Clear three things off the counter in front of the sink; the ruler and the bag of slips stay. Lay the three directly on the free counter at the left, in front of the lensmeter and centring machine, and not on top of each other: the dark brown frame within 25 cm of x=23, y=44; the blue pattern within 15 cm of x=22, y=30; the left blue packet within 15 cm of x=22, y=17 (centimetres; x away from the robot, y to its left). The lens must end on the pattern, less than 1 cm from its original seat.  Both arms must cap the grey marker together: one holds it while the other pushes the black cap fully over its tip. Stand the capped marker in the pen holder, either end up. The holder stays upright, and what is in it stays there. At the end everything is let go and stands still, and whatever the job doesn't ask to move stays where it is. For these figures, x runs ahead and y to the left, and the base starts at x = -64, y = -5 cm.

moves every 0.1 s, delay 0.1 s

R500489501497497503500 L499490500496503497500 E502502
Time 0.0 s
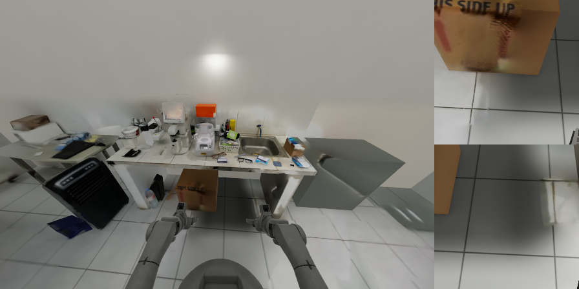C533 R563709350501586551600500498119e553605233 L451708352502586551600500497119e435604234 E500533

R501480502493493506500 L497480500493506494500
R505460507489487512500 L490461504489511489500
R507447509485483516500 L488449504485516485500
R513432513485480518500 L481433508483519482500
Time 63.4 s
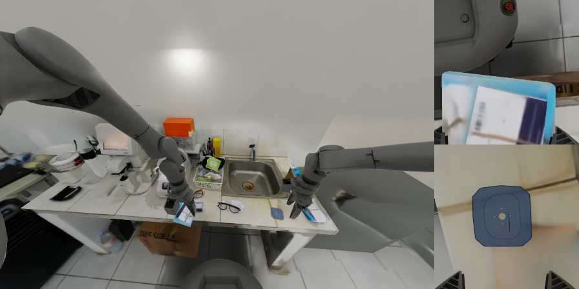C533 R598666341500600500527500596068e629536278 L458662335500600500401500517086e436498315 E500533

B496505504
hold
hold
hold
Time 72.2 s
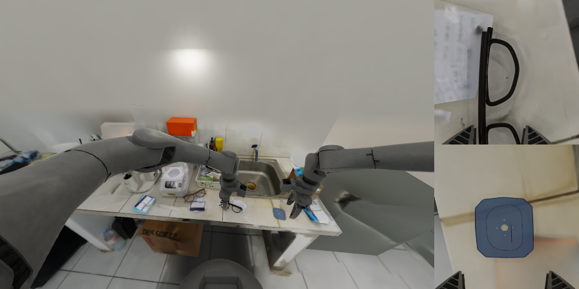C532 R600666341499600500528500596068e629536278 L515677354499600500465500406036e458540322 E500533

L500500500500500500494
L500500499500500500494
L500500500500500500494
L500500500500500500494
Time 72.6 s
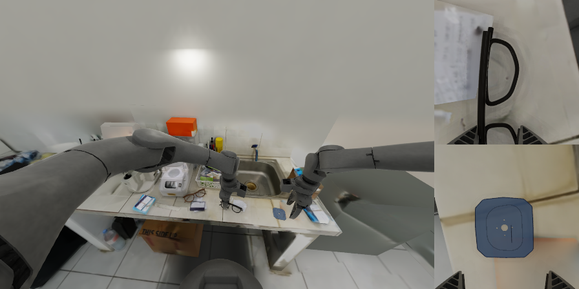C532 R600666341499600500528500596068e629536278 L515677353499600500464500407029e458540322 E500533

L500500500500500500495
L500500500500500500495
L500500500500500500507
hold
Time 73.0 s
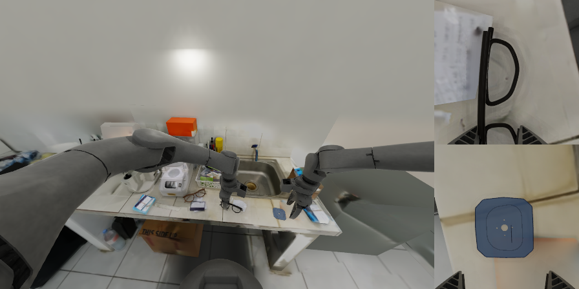C532 R600666341499600500528500596068e629536278 L515677353499600500464500407029e458540322 E500533

hold
hold
R491505503 L500492500
R481510506 L500484500
R476518504500499500500 L500476501
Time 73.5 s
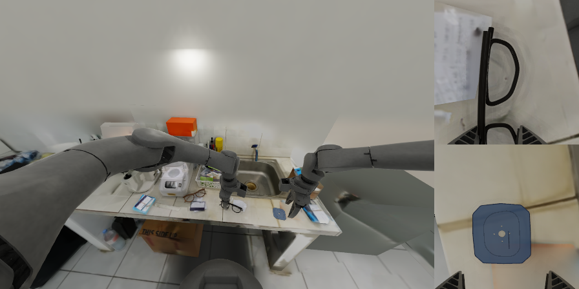C532 R596667343499600502528499596068e628537281 L515675353500600500464500407029e457538323 E500533

R476523502 L499473501
R485523498 L499477501
R495521496 L499483501
R500515496 L499490501
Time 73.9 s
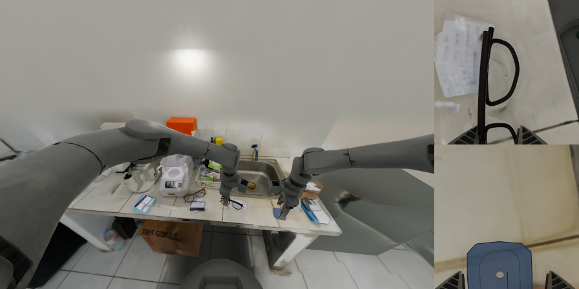C532 R590674344499600501528499596068e625540287 L515667353499600500464500407029e455533323 E500533

R499509498 L500493500
R498505499 L500496499
R498502499 L500498499
R499501499
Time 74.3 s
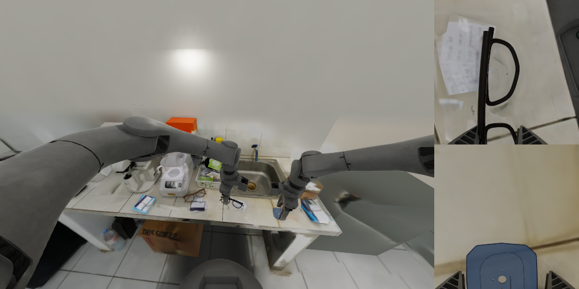C532 R590677344499600501527499596068e624542287 L515665354499600501464500407029e455532323 E500533

R499501499
R499501499
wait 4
R500500499
R499500498
R499502498
R500503498
R501503498
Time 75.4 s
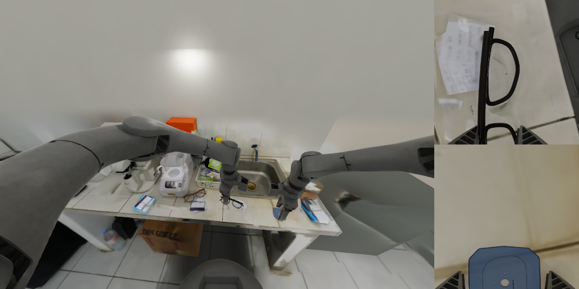C532 R589677343499600501528499596068e624542287 L515665353499600500464500407029e455531323 E500533

R500502500
hold
hold
hold
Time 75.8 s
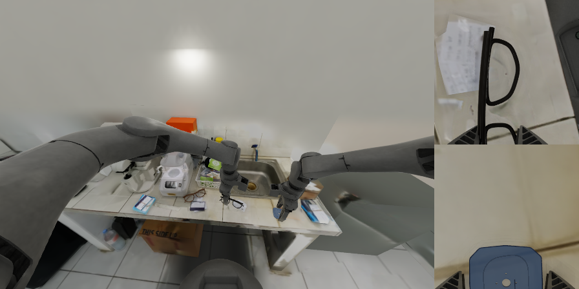C532 R589678343499600501528499596068e624542287 L515665353499600500464500407029e455531323 E500533

hold
R500501500
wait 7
R500500500499499500495
R500500500499499500495
R500500500500499500495
hold
hold
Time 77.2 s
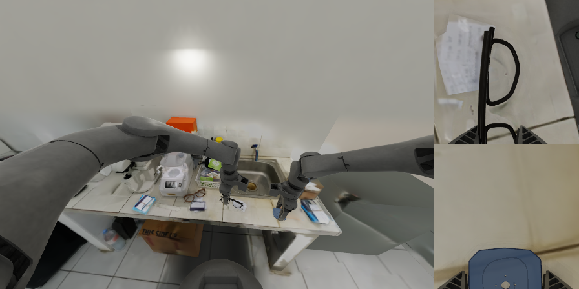C532 R589678343499600501527500596062e624542288 L515665353499600500464500407029e455531323 E500533

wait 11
R501500500500500500491
R501500500500500500491
R502500501500500500495
R502500501500500500495
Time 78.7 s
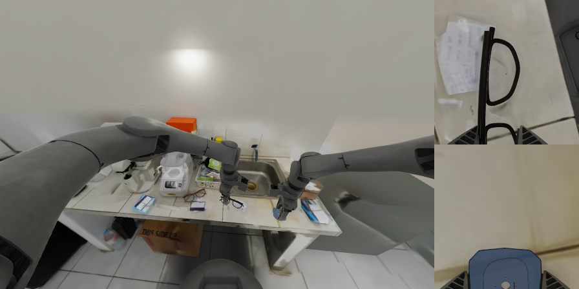C532 R589678343498600500527500596058e624542287 L515665353499600500464500407029e453531323 E500533

R502500501500500500495
R502500501500500500505
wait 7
R502495501 L492497501
R502489501 L483495501500499500500
R500477500 L468491502500497500500
R500469500 L457488503501496500500
R491472501501494499500 L446483506501495500500
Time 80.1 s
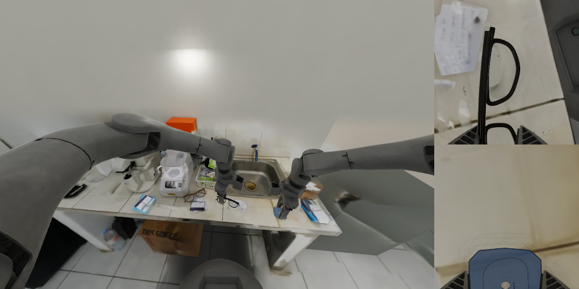C532 R588671343498600500527500596058e625539287 L504662353500600500467500406029e444527323 E500533

R483477501501489499500 L439481506501494500500
R473486498500484500500 L437479506501494500500
R469492498500482499500 L438479505500494500500
R465496496500481500500 L445481506500495500500e453488480
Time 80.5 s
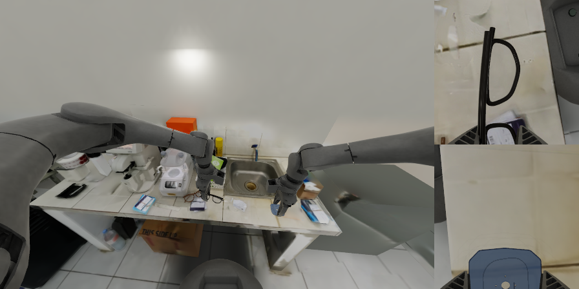C532 R579665342499600501508499600058e624536289 L480654354499600500474499403029e425521318 E500533

R464497496500480500500e489500516 L451482507501495500500e458491479
R464497496500480500500e487501517 L461488502501496499500
R463499493499481500500 L468490502501497499500
R464499493499481499500 L478492502
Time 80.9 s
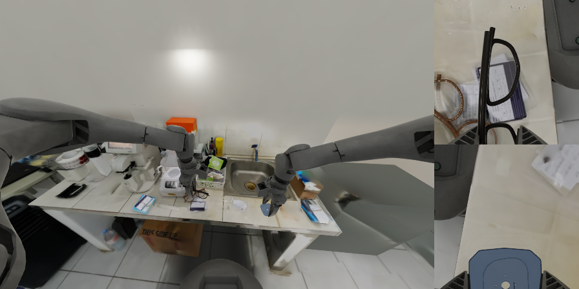C532 R567664341499600501485499599058e620535295 L465649355499600500479500402029e413517312 E500533

R464498495500481499500 L484494503
R463498495500480500500 L492497502
R463498494499480500500 L497499501
R463498494499480499500
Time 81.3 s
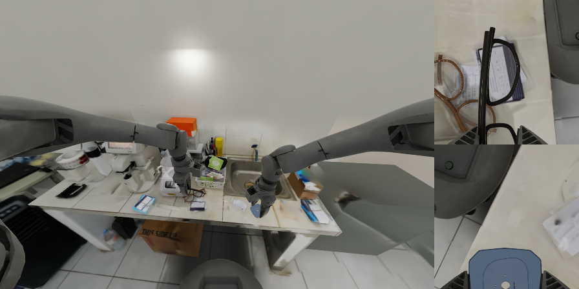C532 R551664339499600500457499590058e612533303 L460647356500600501481501402029e408516309 E500533

R464498496500481499500
R465499496500481500500e479503516
R465499496500481500500e479504514
R466499494499481499500
